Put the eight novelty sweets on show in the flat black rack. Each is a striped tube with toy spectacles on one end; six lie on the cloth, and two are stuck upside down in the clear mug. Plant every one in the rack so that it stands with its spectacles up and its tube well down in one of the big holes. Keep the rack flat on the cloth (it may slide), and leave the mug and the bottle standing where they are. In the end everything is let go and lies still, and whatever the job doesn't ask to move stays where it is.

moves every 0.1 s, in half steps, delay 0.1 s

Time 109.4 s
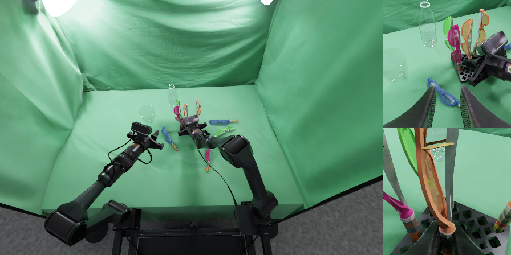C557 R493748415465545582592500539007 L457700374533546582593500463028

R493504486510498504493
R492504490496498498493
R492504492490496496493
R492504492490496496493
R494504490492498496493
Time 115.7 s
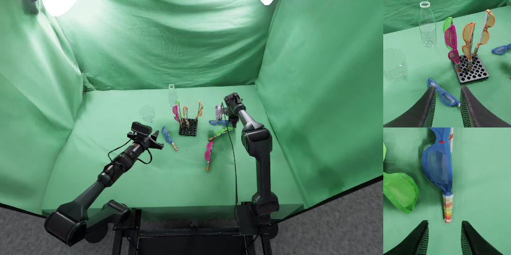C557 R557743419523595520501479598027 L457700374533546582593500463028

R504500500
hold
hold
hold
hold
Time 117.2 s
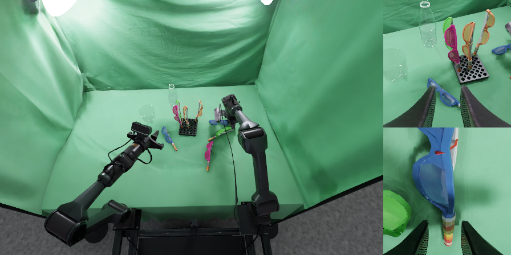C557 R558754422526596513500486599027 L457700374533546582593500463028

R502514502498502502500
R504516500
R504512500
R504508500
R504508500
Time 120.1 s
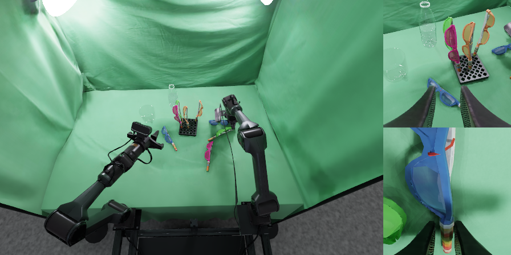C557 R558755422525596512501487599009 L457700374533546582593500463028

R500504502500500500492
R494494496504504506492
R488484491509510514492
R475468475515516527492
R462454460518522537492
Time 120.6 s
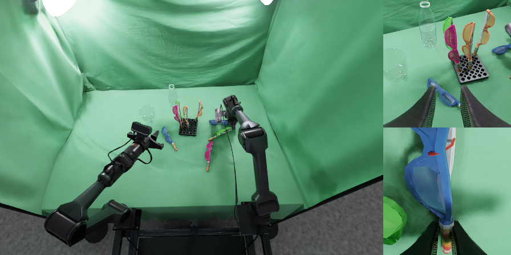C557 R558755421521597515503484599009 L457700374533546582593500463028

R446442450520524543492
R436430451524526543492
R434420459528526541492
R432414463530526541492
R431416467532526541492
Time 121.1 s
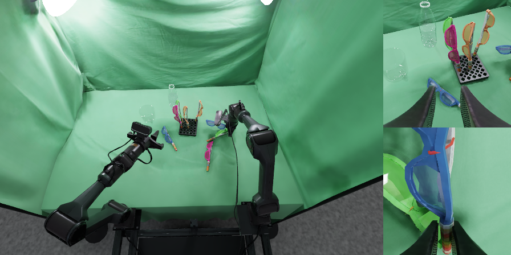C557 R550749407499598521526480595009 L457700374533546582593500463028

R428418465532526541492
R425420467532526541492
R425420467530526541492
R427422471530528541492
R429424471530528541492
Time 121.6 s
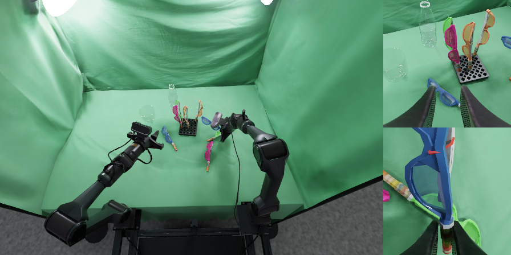C557 R538740398481591537548476584009 L457700374533546582593500463028

R429426473530528541492
R429428475528528543492
R429430479528528543492
R429432483526530543492
R430436489526532543492
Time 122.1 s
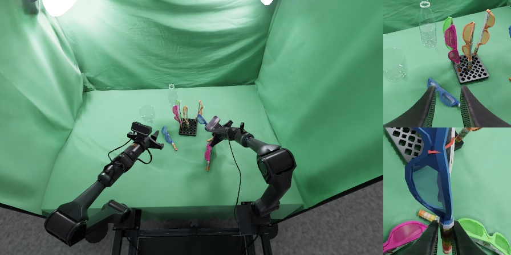C557 R525734390469579553569480570009 L457700374533546582593500463028

R432440493524532543492
R434444503522534543492
R434448509522534541492
R437460527520538539492
R440476537518540535492
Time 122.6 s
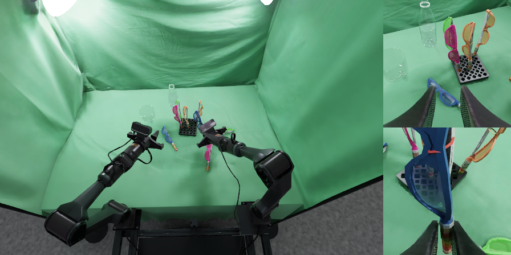C557 R513732390468564569588493547009 L457700374533546582593500463028

R449488556517536527492
R457486568517530523492
R463482568515522517492
R467476559513516515492
R470472549511510513492
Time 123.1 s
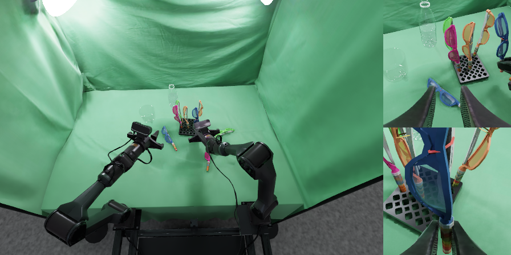C557 R508739400477560576595498530009 L457700374533546582593500463028

R474468541512506511492
R476466535512502509492
R479464533512502509492
R481462531512502509492
R483460531512502509492
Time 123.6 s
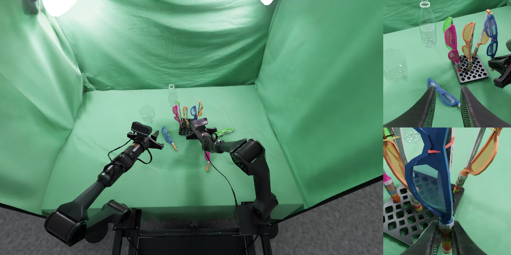C557 R506742404478560577596499528009 L457700374533546582593500463028

R485458531512502509492
R485458531512502509492
R485456527512502509492
R485454521512500509492
R485452517512500509492
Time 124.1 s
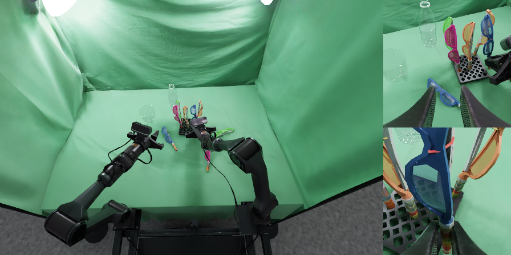C557 R506744407479560577596499527009 L457700374533546582593500463028

R485450515512500509492
R483450515512498507492
R483450515512498507492
R485456513510500506492
R490466508508500504492
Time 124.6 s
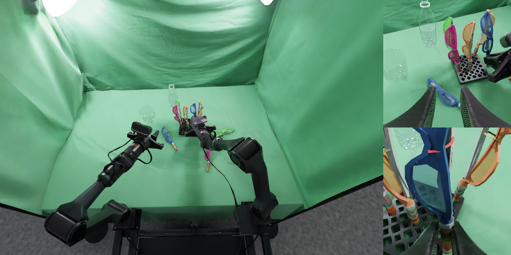C557 R505741408478557579596500526009 L457700374533546582593500463028

R494480504
R496492500
hold
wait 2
R497510514
R493520530500502500492
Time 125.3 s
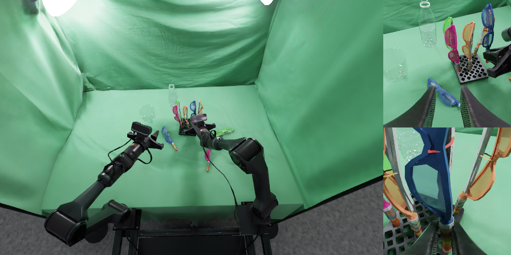C557 R504738410477554581597501526009 L457700374533546582593500463028

R490536536
R495550530496502498492
R501552520494502496492
R503548512494502496492
R498538506496500496492
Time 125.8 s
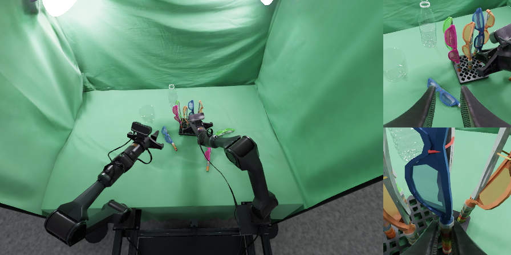C557 R502744415478556580597501526009 L457700374533546582593500463028

R490528500
R500522500
R514522501496502498492
R522522501494504498492
R526522501494504496492
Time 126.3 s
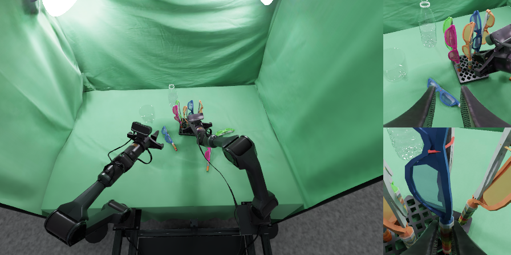C557 R501745416479555581597501525009 L457700374533546582593500463028

R518522501494502496492
R506522496494500498492
R498520496
R496520498
R498518498
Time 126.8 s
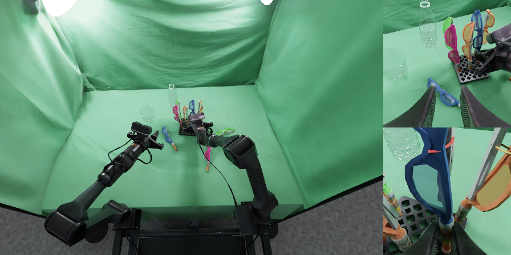C557 R503745417480555581597500523009 L457700374533546582593500463028

R498518498496498500492
R498518492512498503492
R499518488526498507492
R503522484534500508492
R501526480534498508492
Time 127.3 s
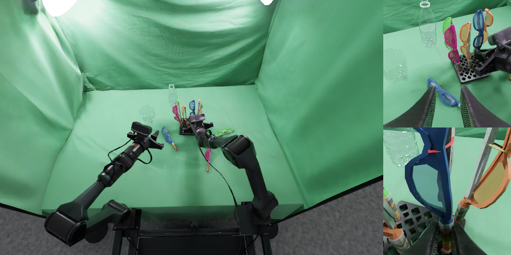C557 R503745417479545587597501523009 L457700374533546582593500463028

R501522484522498505492
R503518488508498500492
R502514492
R502514494490498496492
R500514494486498493492
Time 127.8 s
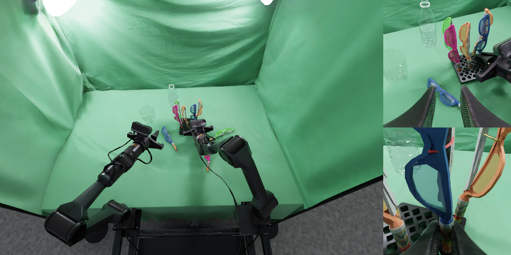C557 R503747416478536591597501523009 L457700374533546582593500463028

R500514494486498493492
R502510496490498496492
R502510498494498498492
R502510498
R502508498
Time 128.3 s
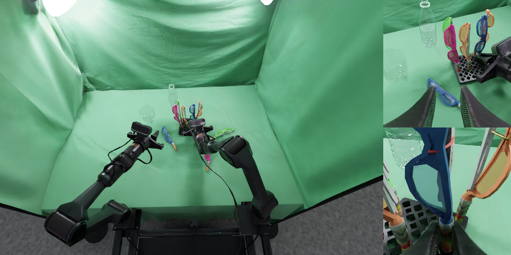C557 R503747415478540589597500524009 L457700374533546582593500463028

R502508498
R502506498
R502506498
R502506498
R502506498
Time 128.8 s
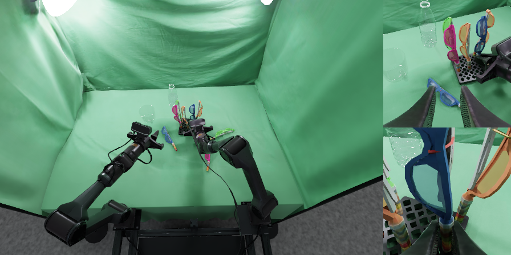C557 R502747415478541589597500524009 L457700374533546582593500463028

R502504498
R502504498
R502504498
R502504498
R502504498
R502504498
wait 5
R500502500498502500520 L510512506490498498500
R500502500500502500520 L519522513480494497500
R505498484498500498515 L525536519468488495500
R507490470498498498500 L529546519458484492500
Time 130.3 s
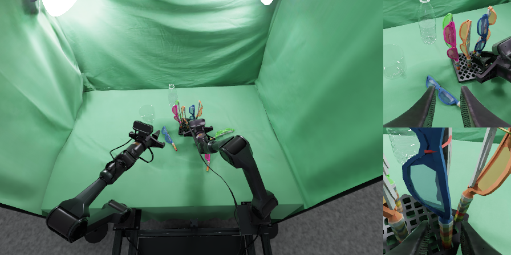C557 R503749414478542588597500525027 L459703376531552579594497465028

R510480450496494496500 L527550517454480492500
R511468436498494498500 L527552515454480492500
R504464444490496510500 L523550513456478492500
R502466456481500521500 L522550511456478492500
R505468470473504531500 L520550509454476492500
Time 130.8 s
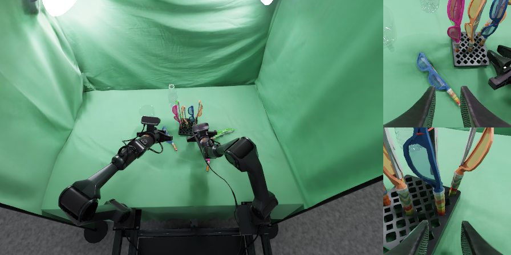C557 R507745404476549584596502526027 L463713381523573564597485483028

R507472474468508535500 L520548507454476492500
R517476483466512535500 L520548503454474490500
R519478485466514535500 L520548503456474490500
R521480487467516533500 L518548501456474490500
R521482489467516533500 L514548503454474492500
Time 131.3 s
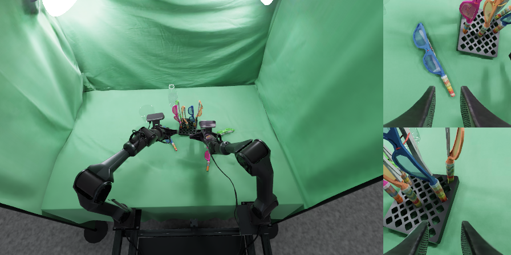C557 R511742399470562573595530513027 L467723383518588543597478505028

R520482491467518531500 L514546501454474492500
R522482493465520530500 L512546501454474490500
R520478497467522529500 L512548499454474490500
R518474501467522527500 L510548496454476490500
R518472503469524527500 L510548496454476490500
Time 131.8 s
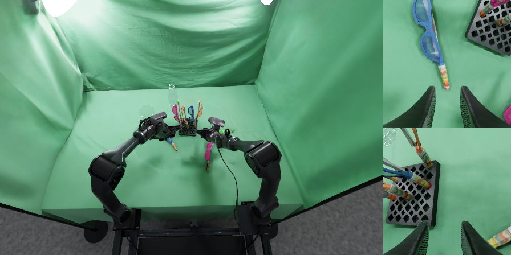C557 R518741395468575557587547486027 L470734384517597515593479531028

R518474503467524525500 L510548494454476490500
R520476505465526524500 L508544492456480492500
R520478505465528522500 L508540490460482492500
R520480505465528518500 L504524490474488495500
R520480505465528516500 L502510492486494495500
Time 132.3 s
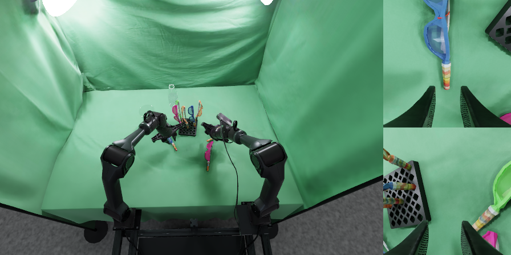C557 R523740394467584544576551460027 L471743383520598494588485546028

R520482505465528514500 L502500494494498496500
R522488505463528512500 L502498496
R520496503462528508500
R520500503462528506500
R520502503460528504500
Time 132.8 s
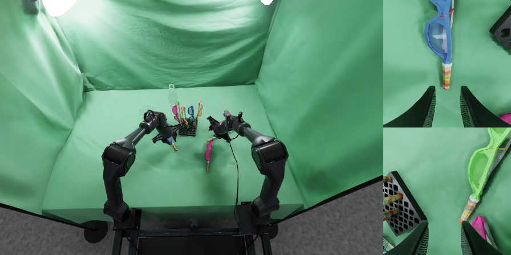C557 R527739394468591526561541433027 L472743383521597493587485547028

R520504503460528502500
R516506503462526498500
R512508503466522496500
R508508504472518497500
R506508504478514497500
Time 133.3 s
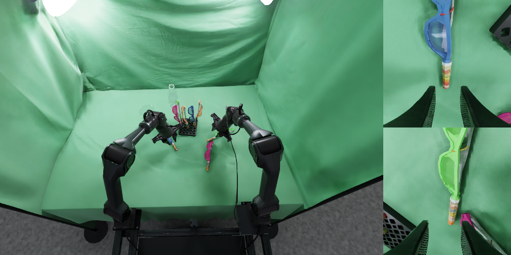C557 R531742393472596507548521415027 L472743383522597492587485547028

R502510504480512497500
R500510506482512495500
R500506506488508497500
R500500506494504498500
R498496508
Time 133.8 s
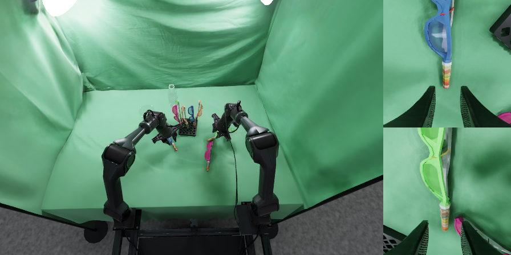C557 R531745393474597498543509410027 L472743383522597492587485547028

R498494510
R498494510
R498494508
R498494506
R498496504
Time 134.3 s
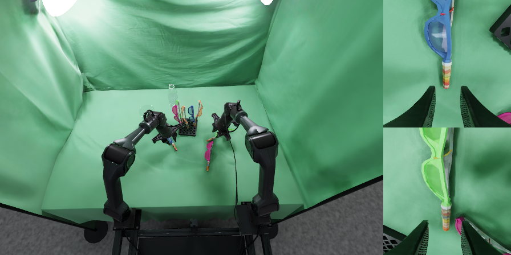C557 R531744394474597498543510410027 L472743383522597492587485547028

hold
hold
hold
hold
L500518506496500504500
L502534510494500506500
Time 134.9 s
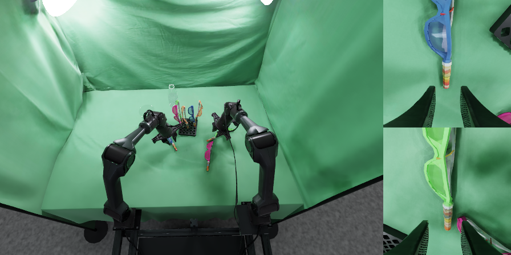C557 R531744394474597498543510410027 L472743383522597492587485547028

L502532510494500504500
L502534506494502504500
L504530502494502504500
L504530502494502504500
L504526500494502504500
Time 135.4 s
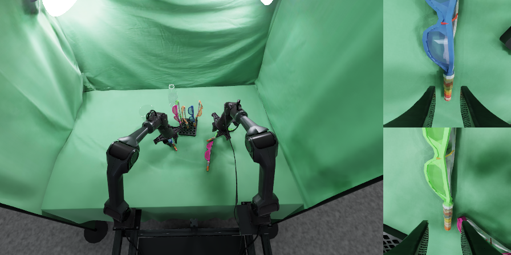C557 R531744394474597498543510410027 L472750384519597486587490548028

L504522500496502504500
L504518500
L504516500498502504500
L504518500
L506518500498502504500
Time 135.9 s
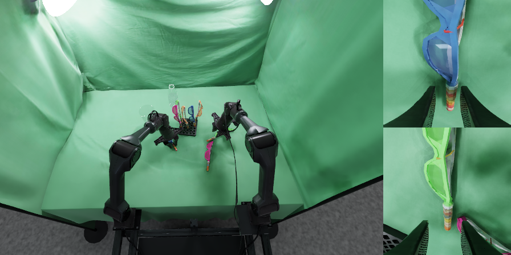C557 R531744394474597498543510410027 L472754383518597483587492548028

L506514500
L506508502
L504504502
L504506500
L502506500
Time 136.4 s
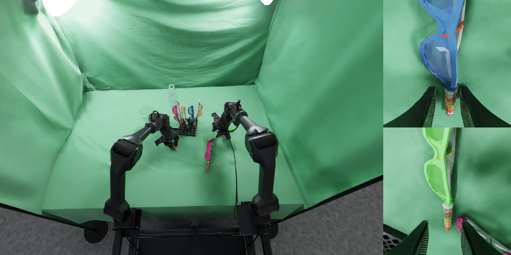C557 R531744394474597498543510410027 L473755383517597482588493548028

L502506500
L502504500
L502504500
L500504500
hold
hold
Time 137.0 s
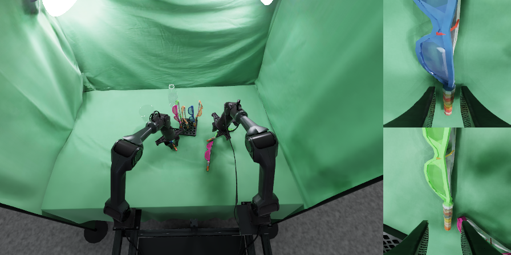C557 R531744394474597498543510410027 L473755383517597483588493547028

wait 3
L500502500500500500472
L500502500500500500472
L500500500500500500486
L500500498500500500491
L500492498506502492491
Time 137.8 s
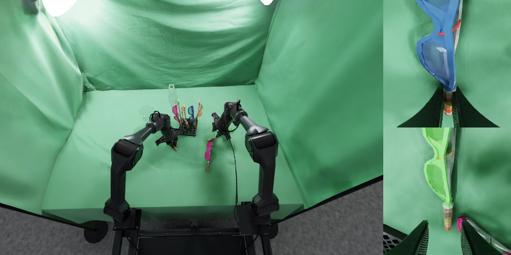C557 R531744394474597498543510410027 L473755383516597482588494547009

L502484500515504485491
L502474502525506477491
L506466504533506471491
L508460508541506472491
L509452516547504472491
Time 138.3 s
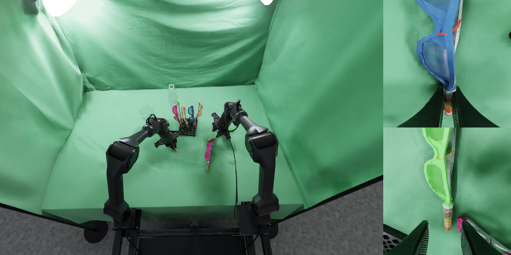C557 R531744394474597498543510410027 L474754381527596494589478541009

L509450520551504474491
L509450520553504478491
L507452520553504484491
L507452520555504488491
L509452520556504495491
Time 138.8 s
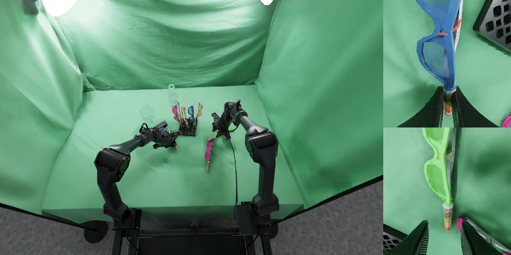C557 R531744394474597498543510410027 L475749383538590522586457526009

L511454519556504499491
L509454518556504503491
L507454518554502506491
L507454518554502510491
L507454518553502512491
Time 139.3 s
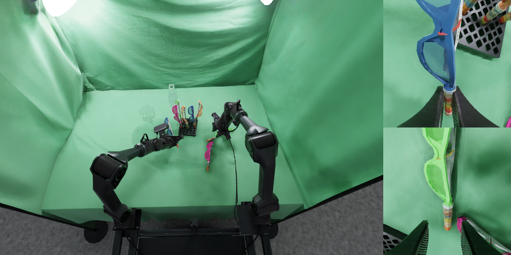C557 R531744394474597498543510410027 L477745385536580548589455507009

L505454518551502518491
L503454518549500522491
L499456518547496524491
L499458518547496526491
L499464518545494528491
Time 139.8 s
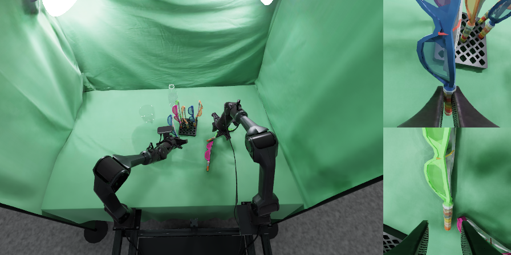C557 R531744394474597498543510410027 L480740387527566570595470491009

L497470518541492532491
L497472520539490534491
L499472524537488534491
L501474530529488521491
L503476532520490511491
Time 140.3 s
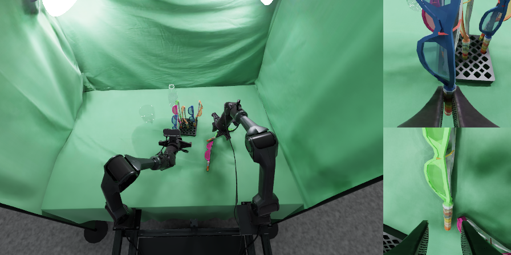C557 R531744394474597498543510410027 L481738390511552585599496489009

L501478530512492503491
L501480528510492498491
L499482526508492498491
L499482526508492498491
L499482526508492498491
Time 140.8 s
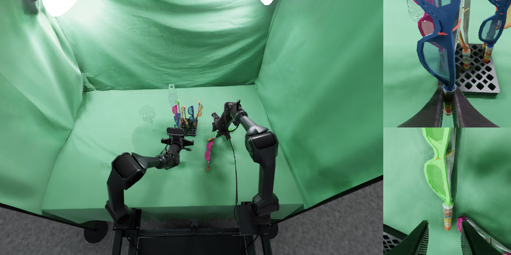C557 R531744394474597498543510410027 L482739394508549587600499492009

L497480520508494498491
L495478516506494498491
L493478512506494496491
L493476512506494496491
L494478510506494496491
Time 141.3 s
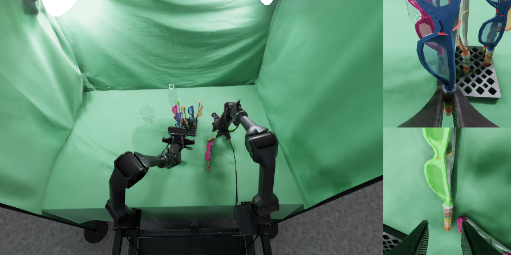C557 R531744394474597498543510410027 L483739395506549587600501492009

L494478510506496496491
L494480508504496496491
L496486506
L498488504
L498490502
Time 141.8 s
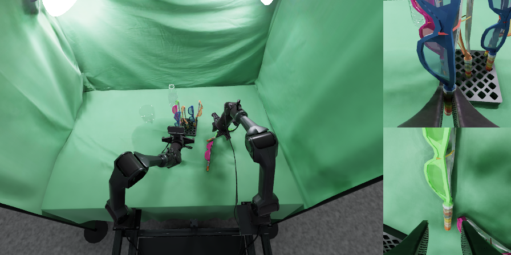C557 R531744394474597498543510410027 L482737396505547588600500494009

L498492502
L500496500
hold
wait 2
L499510520500498500491
L498520540500494500491
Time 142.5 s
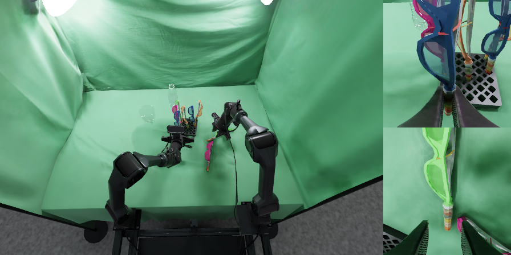C557 R531744394474597498543510410027 L482736397505546589600499495009

L498534546498492502491
L498548540496494504491
L501552522494496506491
L501550512494498506491
L510540504496502506491
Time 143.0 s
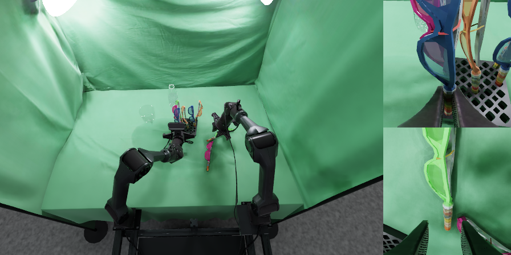C557 R531744394474597498543510410027 L482742404501547588600499500009

L514530501
L504520500
L492518500496500502491
L484518497496498504491
L480518497496498504491
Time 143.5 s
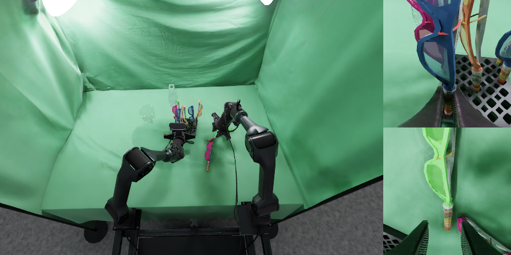C557 R531744394474597498543510410027 L482744405500547588600500500009

L490518496
L500518496496502502491
L504516498
L506514500
L506514500
